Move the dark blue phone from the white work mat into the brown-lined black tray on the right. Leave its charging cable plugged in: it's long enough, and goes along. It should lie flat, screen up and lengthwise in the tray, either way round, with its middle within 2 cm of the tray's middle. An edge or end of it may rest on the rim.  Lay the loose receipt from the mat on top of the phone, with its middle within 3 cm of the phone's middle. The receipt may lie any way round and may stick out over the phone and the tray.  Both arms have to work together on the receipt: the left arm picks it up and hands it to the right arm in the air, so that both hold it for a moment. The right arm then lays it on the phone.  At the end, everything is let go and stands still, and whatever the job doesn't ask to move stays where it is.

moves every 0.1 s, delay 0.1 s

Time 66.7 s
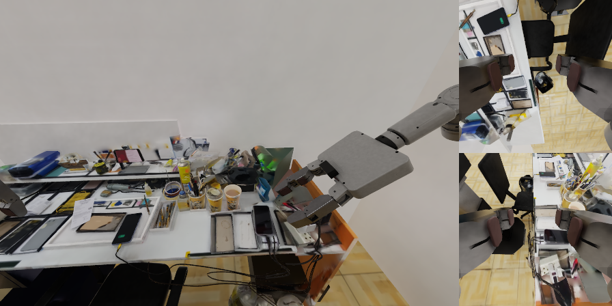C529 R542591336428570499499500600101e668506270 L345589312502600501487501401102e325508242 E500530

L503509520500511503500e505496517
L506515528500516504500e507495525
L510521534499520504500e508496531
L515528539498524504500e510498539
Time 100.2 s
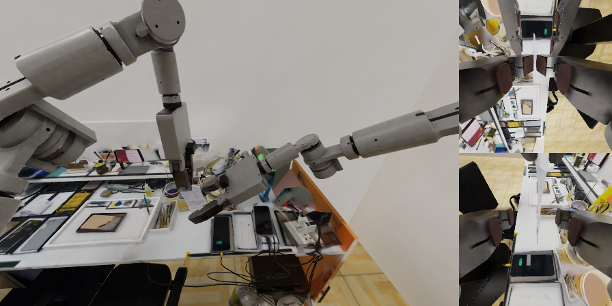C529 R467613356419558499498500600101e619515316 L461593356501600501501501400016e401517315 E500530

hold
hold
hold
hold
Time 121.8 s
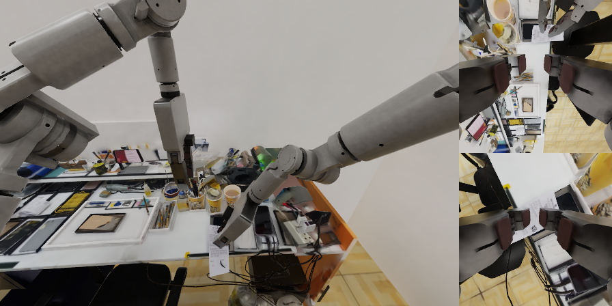C529 R488644344460590517541501591032e580489290 L461586357502600501502501400049e405514313 E500530

hold
hold
hold
hold
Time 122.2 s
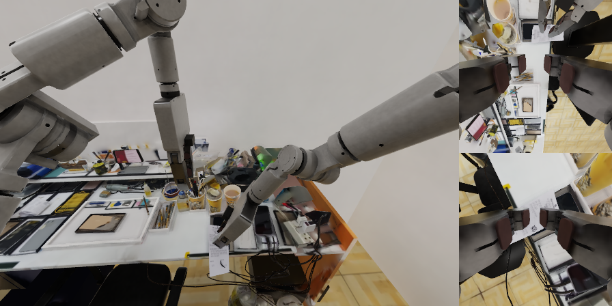C529 R488644344460590517541501591032e580489290 L461586357502600501502501400049e405514313 E500530

hold
hold
hold
hold
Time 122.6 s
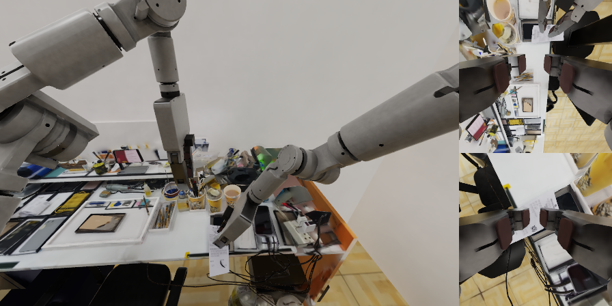C529 R488644344460590517541501591032e580489290 L461586357502600501502501400049e405514313 E500530

hold
hold
hold
hold
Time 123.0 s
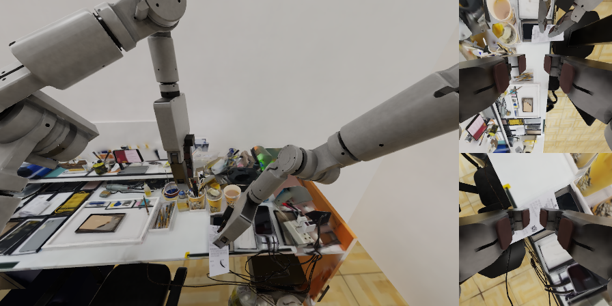C529 R488644344460590517541501591031e580489290 L461586357502600501502501400049e405514313 E500530

hold
hold
hold
hold
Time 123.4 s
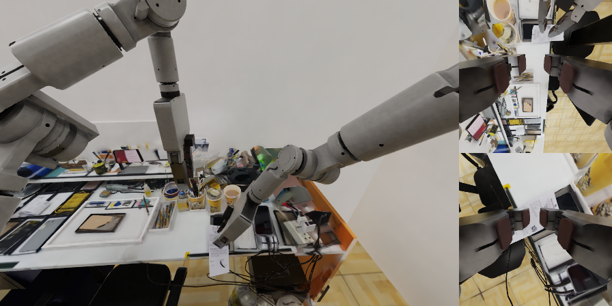C529 R488644344460590517541501591029e580489290 L461586357502600501502501400049e405514313 E500530

hold
hold
hold
hold
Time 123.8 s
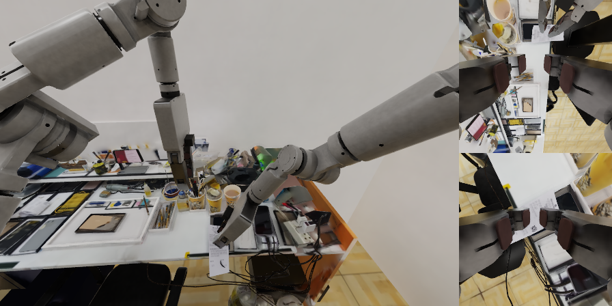C529 R488644344460590517541501591028e580489290 L461586357502600501502501400049e405514313 E500530

hold
hold
hold
hold
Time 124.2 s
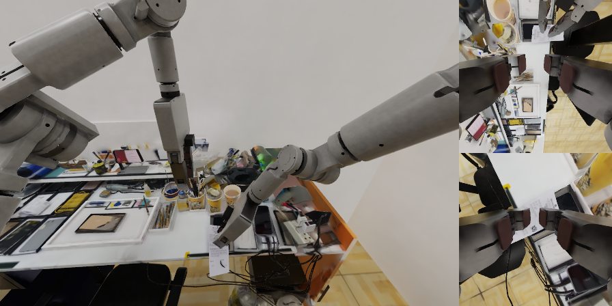C529 R488644344460590517541501591030e580489290 L461586357502600501502501400049e405514313 E500530

hold
hold
hold
hold
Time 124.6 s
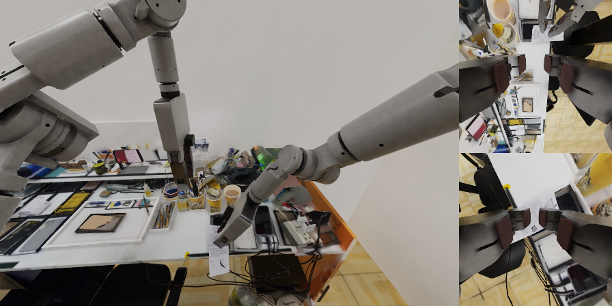C529 R488644344460590517541501591032e580489290 L461586357502600501502501400049e405514313 E500530

hold
hold
hold
hold
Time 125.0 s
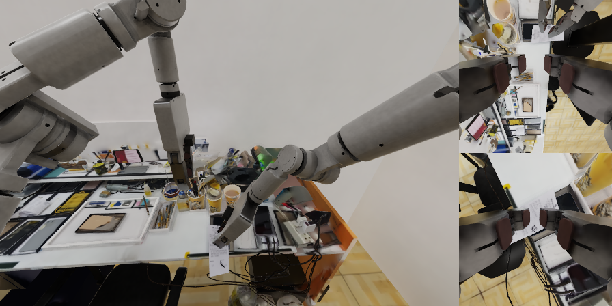C529 R488644344460590517541501591032e580489290 L461586357502600501502501400049e405514313 E500530

hold
hold
hold
hold
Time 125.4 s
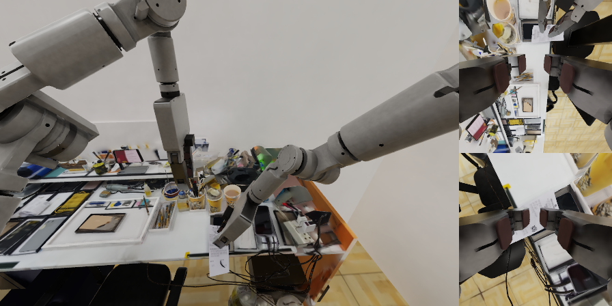C529 R488644344460590517541501591031e580489290 L461586357502600501502501400049e405514313 E500530

hold
R498503501
R497505503
R498506502500501499500
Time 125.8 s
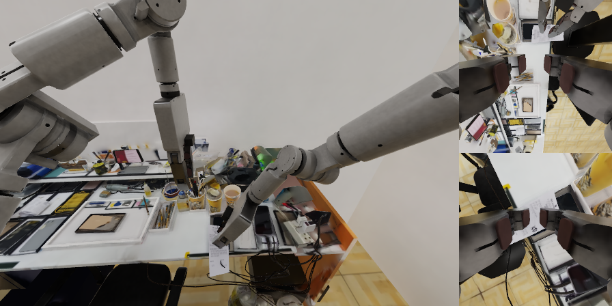C529 R487645344460590517541501591031e580489290 L461586357502600501502501400049e405514313 E500530

R498506502
R498505502
R498504502
R498503502
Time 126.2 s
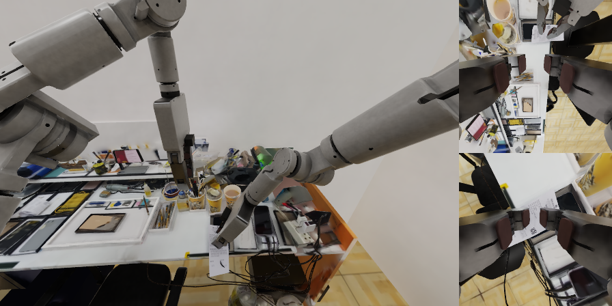C529 R486647345461590517542501591030e578491291 L461586357502600501502501400049e405514313 E500530

R500503501
R500503500
R500503500
R500503500e505504507
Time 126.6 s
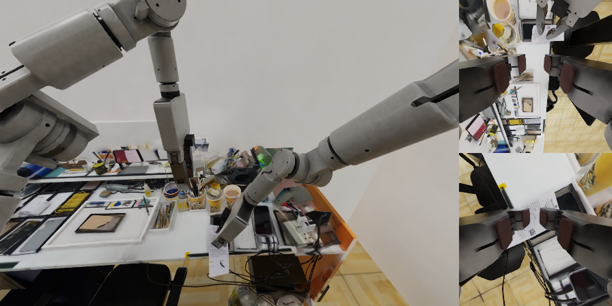C529 R486648346461590517542501591029e577492292 L461586357502600501502501400049e405514313 E500530

R500502501e505504507
R499501502
R500501502
R500501502
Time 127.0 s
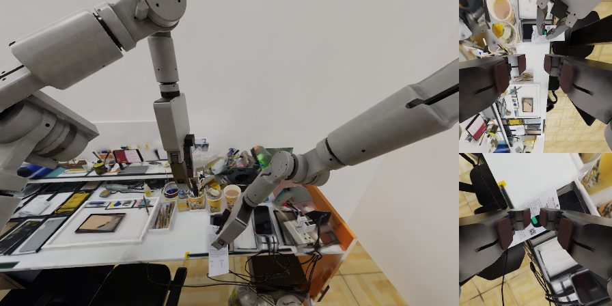C529 R486649346461591517542501591030e578493294 L461586357502600501502501400049e405514313 E500530

R500501502
R500500503
R500500503
R500500502
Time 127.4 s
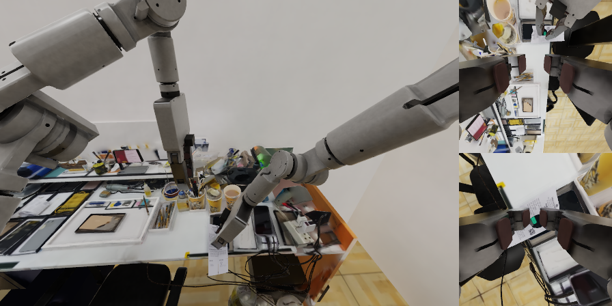C529 R486649347461590517542501591031e578493294 L461586357502600501502501400049e405514313 E500530

R501500503
R501500503
R500501503
R500501503
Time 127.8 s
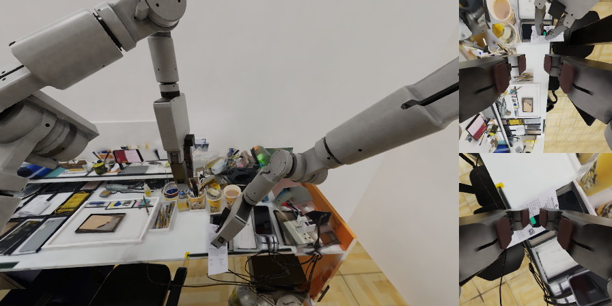C529 R486649348461590517542501591031e578494295 L461586357502600501502501400049e405514313 E500530

Re504502505
Re504502504
hold
hold
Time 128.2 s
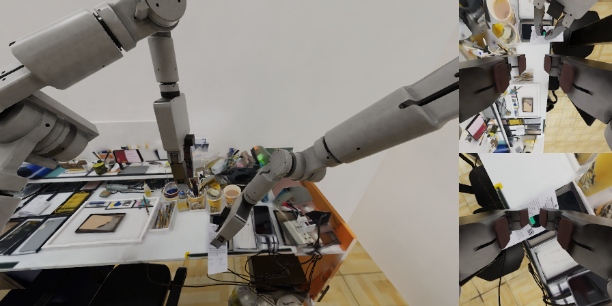C529 R486649348461590517542501591031e579494296 L461586357502600501502501400049e405514313 E500530

hold
R501499500
R501497500500499500500
R501498501
R500500502
R500500503
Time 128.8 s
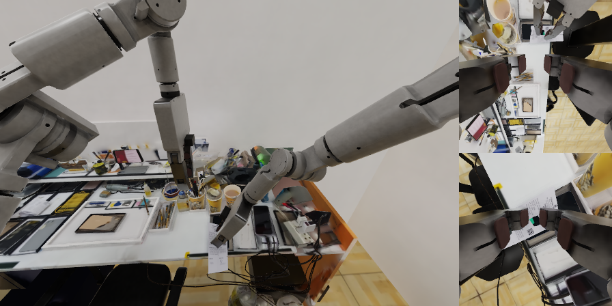C529 R486649349461590517541500591031e579494296 L461586357502600501502501400049e405514313 E500530

R500500503
R500500502
R500500502
R500499503
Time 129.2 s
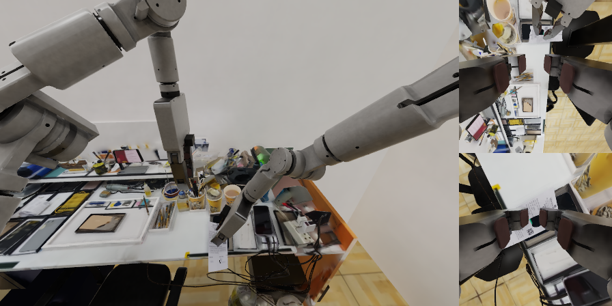C529 R486649350461590517541500591031e579494296 L461586357502600501502501400049e405514313 E500530

R500500503
R500500503
R500500502
hold
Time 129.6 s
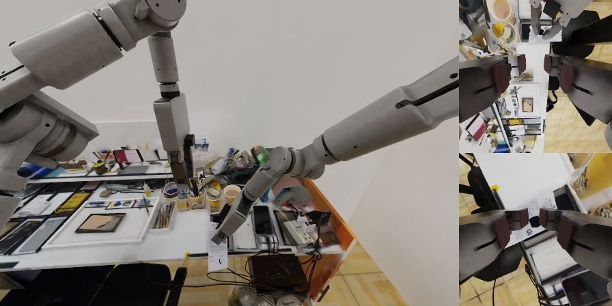C529 R486649351461590518542500591031e579495297 L461586357502600501502501400049e405514313 E500530

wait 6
R500499501
R501499502
R501500504
R500500503
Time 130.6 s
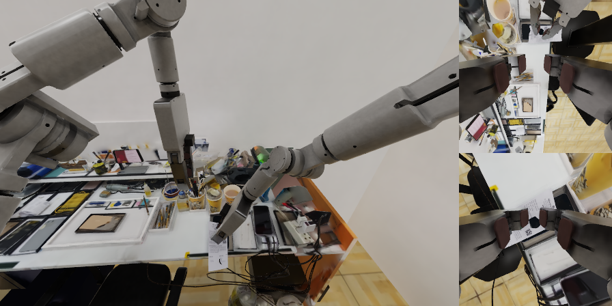C529 R486649352461590517541500591031e579495297 L461586357502600501502501400049e405514313 E500530

R500500503
R500500503
hold
R500499501
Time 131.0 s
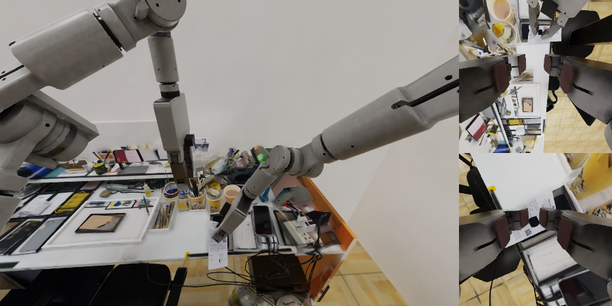C529 R486649353461590518541500591031e579495297 L461586357502600501502501400049e405514313 E500530

R500499502
R500500502
R501500503
R500500503
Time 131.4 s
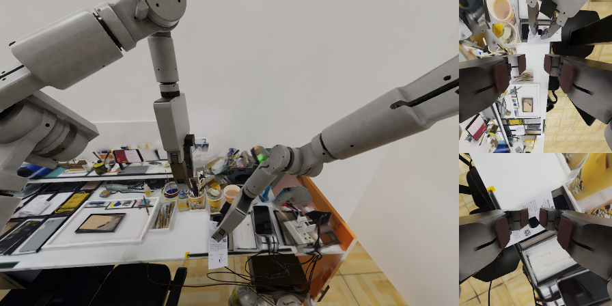C529 R486649354461590517541500591031e579496298 L461586357502600501502501400049e405514313 E500530

R500500502
R500499502e504502505
Re504502504
hold
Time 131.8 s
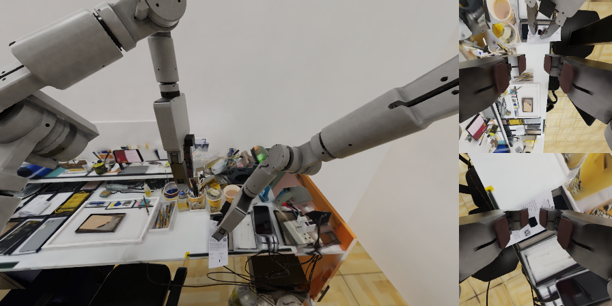C529 R486649355461590518541500591031e580496299 L461586357502600501502501400049e405514313 E500530

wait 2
R500500501
R500501502
R500500503
R501500503
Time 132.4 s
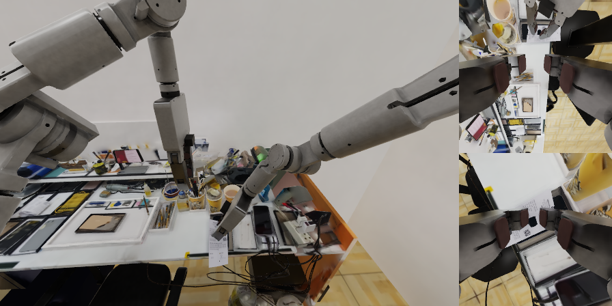C529 R486649355461590517541500591031e580497299 L461586357502600501502501400049e405514313 E500530

R501500503
R500500502
hold
R500500502
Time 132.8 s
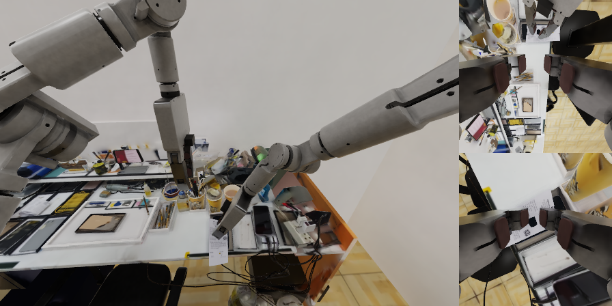C529 R486649356461590517541500591031e580497300 L461586357502600501502501400049e405514313 E500530

R500500503
R500500503
R500500502
R501500503
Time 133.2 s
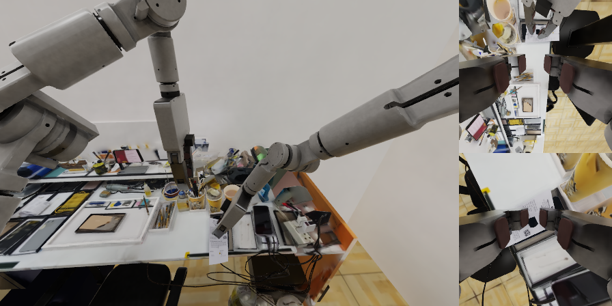C529 R486649357461590517541500591031e580497300 L461586357502600501502501400049e405514313 E500530

R501500503
R500500502
hold
Re503502504
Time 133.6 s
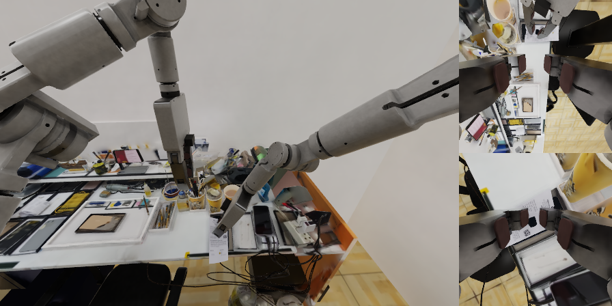C529 R486649358461590517541500591031e581498300 L461586357502600501502501400049e405514313 E500530

Re504502504
hold
hold
hold
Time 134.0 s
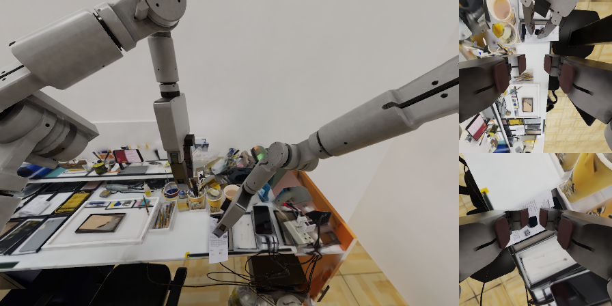C529 R486649358461590517541500591031e581498301 L461586357502600501502501400049e405514313 E500530

hold
R500499504
R500499508
R500500506
R500500505
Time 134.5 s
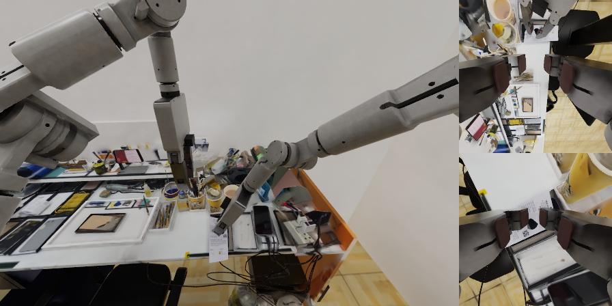C529 R486649360461590517541500591031e581499302 L461586357502600501502501400049e405514313 E500530

R500500506
R500500506
R500500503
hold
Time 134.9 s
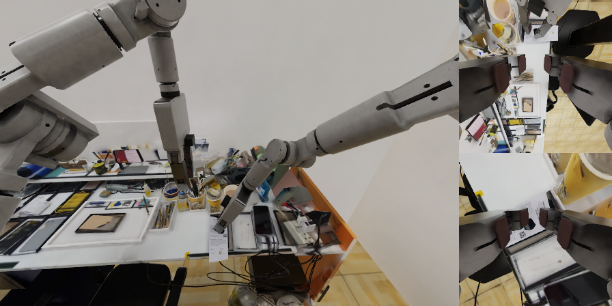C529 R486649362461590518541500591031e581499302 L461586357502600501502501400049e405514313 E500530

R500496500
R501492500
R500488499
R500486499
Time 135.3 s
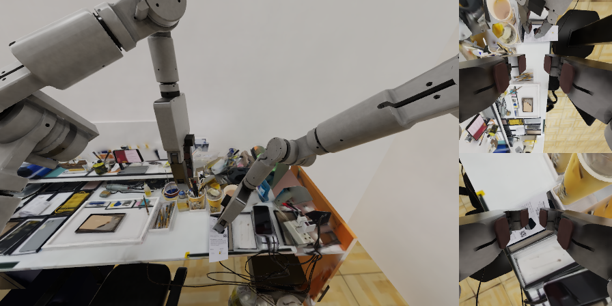C529 R487647362461591517541500591031e581498301 L461586357502600501502501400049e405514313 E500530

R500488499
R500493500
R500498500
hold
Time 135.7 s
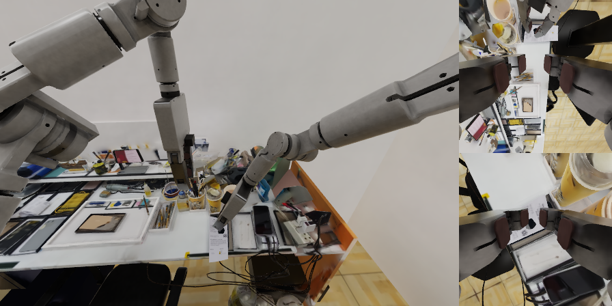C529 R487643361461591517541500591031e582496299 L461586357502600501502501400049e405514313 E500530

hold
hold
R504496497500500501540
R507493493500499502540
R509492493501499502520
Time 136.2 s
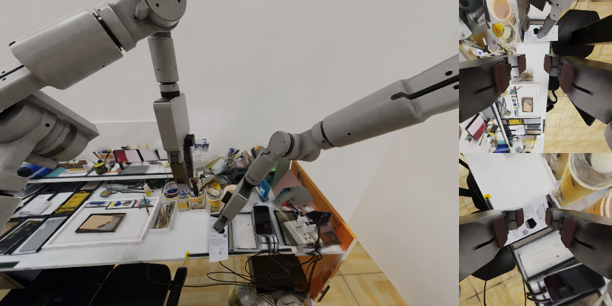C529 R489642359459590517541501591073e586495299 L461586357502600501502501400049e405514313 E500530

R509492492501499502507
R508492492
R508493492501499502500
R508493493
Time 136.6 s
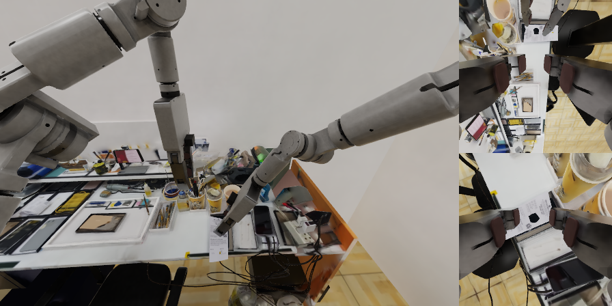C529 R492639356457589517539501592077e592493298 L461586357502600501502501400049e405514313 E500530

R508493492501499502500
R508492492501499503500
R509492491
R509492492501499502500
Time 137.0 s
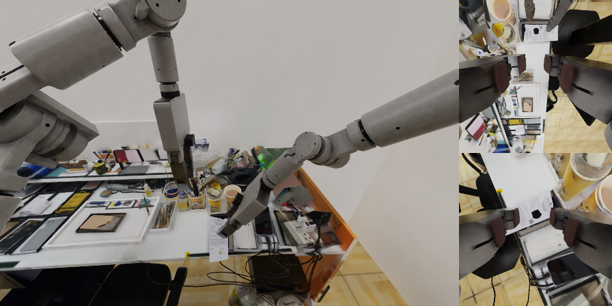C529 R496636353454587518538501592077e601491296 L461586357502600501502501400049e405514313 E500530

R508492492501498502500
R509492492501499502500
R508493493501499502500
R508493492501499502500
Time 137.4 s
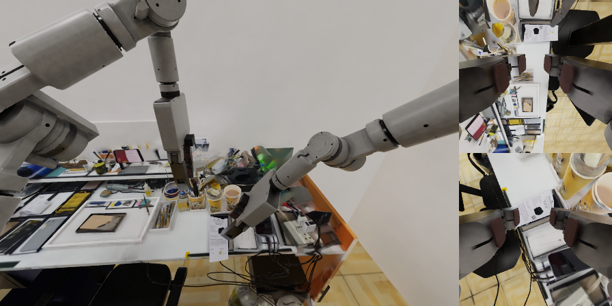C529 R499633349451586518536501593077e609489294 L461586357502600501502501400049e405514313 E500530

R508492493501499502500
R509492492501499503500
R509492492
R509492492500499502500
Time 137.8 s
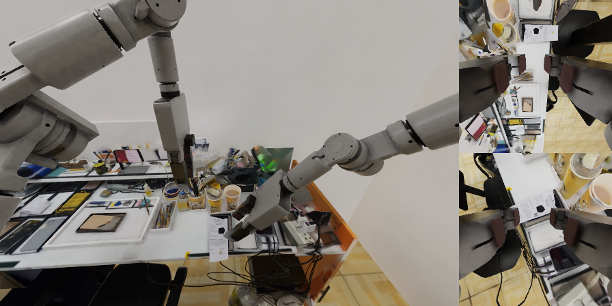C529 R503630346448584519535501594077e617489292 L461586357502600501502501400049e405514313 E500530

R508492493501499502500e524503497
R508492493501499502500
R504496496
hold
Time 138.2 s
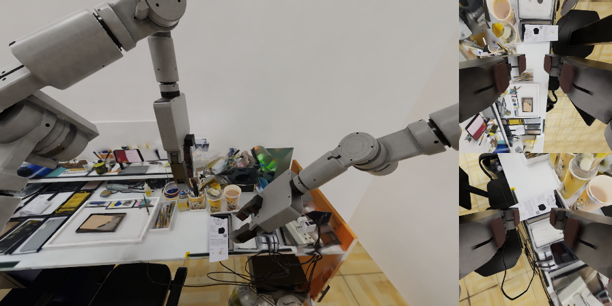C529 R506627343446582519534500594077e624490291 L461586357502600501502501400049e405514313 E500530

hold
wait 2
R496503503500501500460
R492507505499501499460
R491509505499501498495
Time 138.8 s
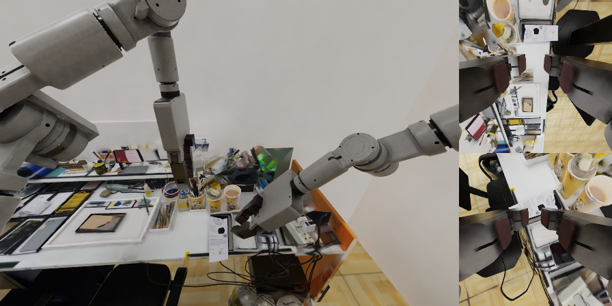C529 R505628345447582519535500594033e622490292 L461586357502600501502501400049e405514313 E500530

R490509506499501498500
R490510505499501497500
R491510506
R493508504500501498500
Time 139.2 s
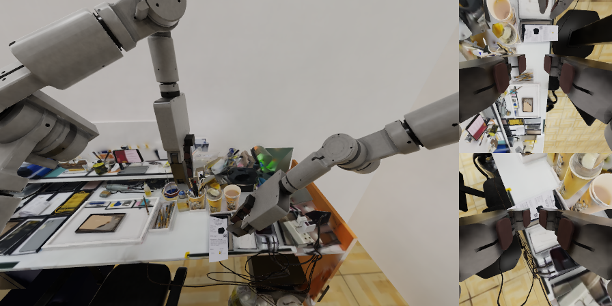C529 R500632347449584519535500594032e614490295 L461586357502600501502501400049e405514313 E500530

R493508504499501498500
R492509505499501498500e484504507
R491509506499501498505
R490509505499501498500
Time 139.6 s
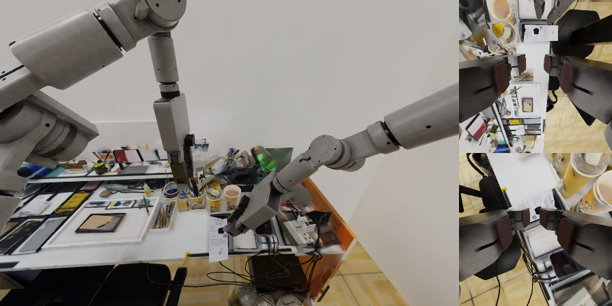C529 R497635350452586519538500593032e607491297 L461586357502600501502501400049e405514313 E500530

R491509505499501498500
R492509505499501498500
R492507505
R495504503500500499500
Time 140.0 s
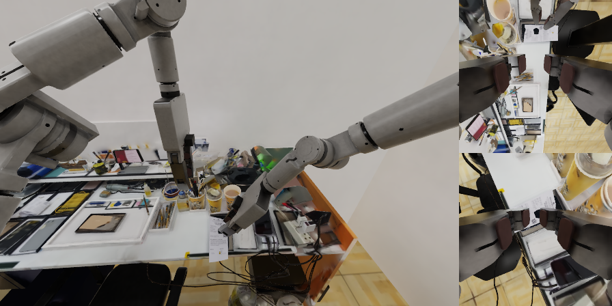C529 R493638352454587519539501592031e600492298 L461586357502600501502501400049e405514313 E500530

R496505502500501498500
R495506503
R495505503499500499500
R495504503
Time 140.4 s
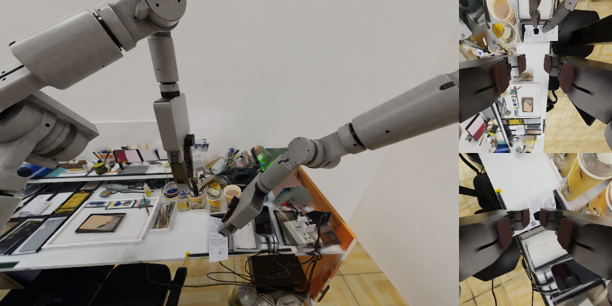C529 R491640353456588518539501592030e595493299 L461586357502600501502501400049e405514313 E500530

R495505503500501499500
R497504502
R497504502499500499500
R497503502
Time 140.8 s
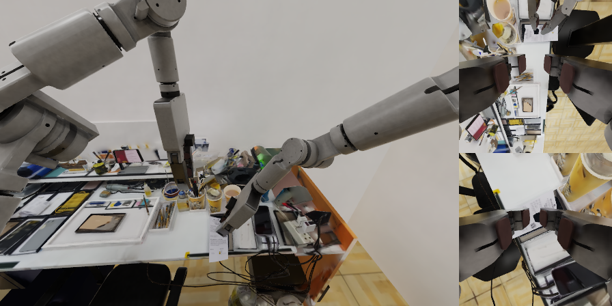C529 R490642354457589518540501592029e592494300 L461586357502600501502501400049e405514313 E500530

R497503502500501499500
R497503502
R498502501
R498502501
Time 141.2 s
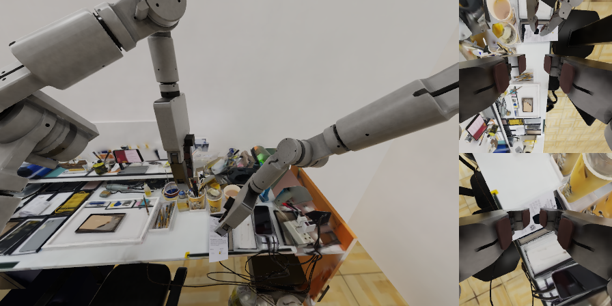C529 R488643355458589518541500591028e589495300 L461586357502600501502501400049e405514313 E500530

R498502501499500499500
R499502501
R498502502
R498502501
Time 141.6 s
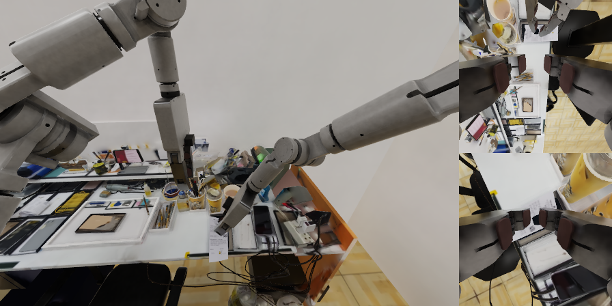C529 R488644355459590518541501591031e588496300 L461586357502600501502501400049e405514313 E500530

R499501501
R499501501500501499500
R499502501
R498502501
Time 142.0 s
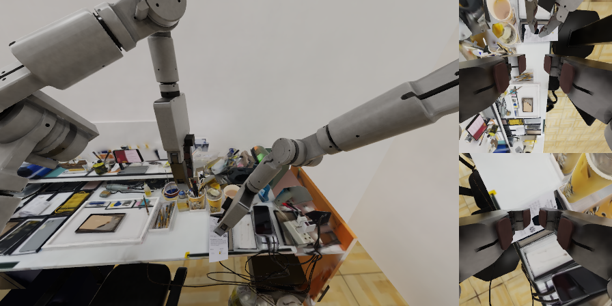C529 R487645355460590518541501591032e586496300 L461586357502600501502501400049e405514313 E500530

R498502501
R499501501
R499502501
hold
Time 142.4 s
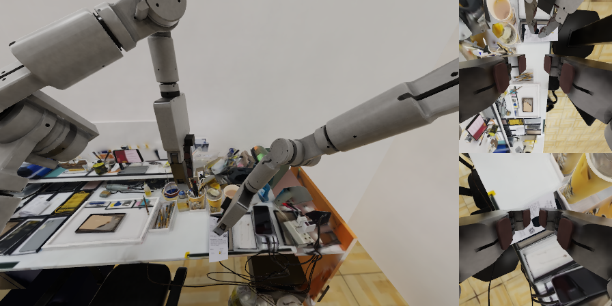C529 R486645356460590518541500591032e586496300 L461586357502600501502501400049e405514313 E500530

hold
hold
hold
hold
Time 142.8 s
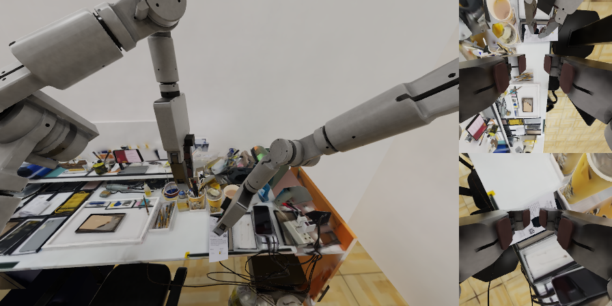C529 R486645356460590518541500591032e585497301 L461586357502600501502501400049e405514313 E500530

hold
hold
R500502499
R500504500
